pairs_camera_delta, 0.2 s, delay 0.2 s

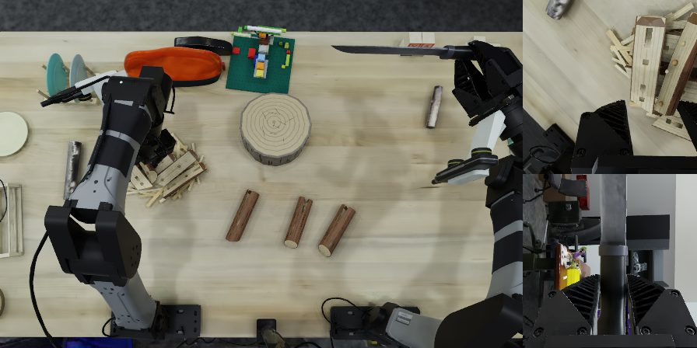R 340 -199 602, -49 -85 18, 0 -21 -98, 29. L -273 -15 808, -36 42 84, 69 -48 53, 61. Camera 870, 0 -19 -98

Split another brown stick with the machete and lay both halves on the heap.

R: grip=-29 | L: position x=+88 y=+15 z=-40 rotation rx=+2.2 ry=+10.0 rz=+14.5 grip=+1
